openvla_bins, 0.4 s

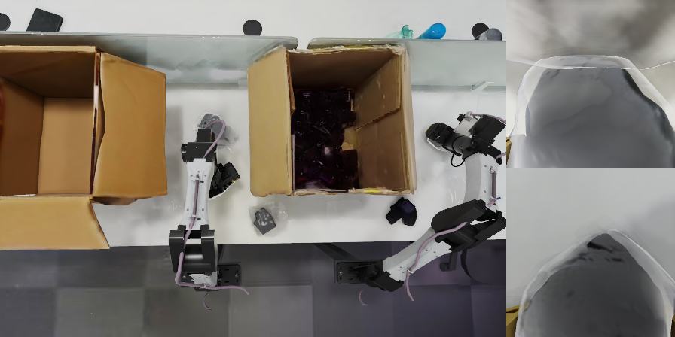R 694 -118 1017, 16 -30 94, 87 50 1, 75. L -115 61 919, 12 41 90, 86 -50 12, 94. Camera 984, 5 -8 -100

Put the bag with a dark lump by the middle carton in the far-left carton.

118 139 102 125 126 127 94 126 127 142 127 127 128 255
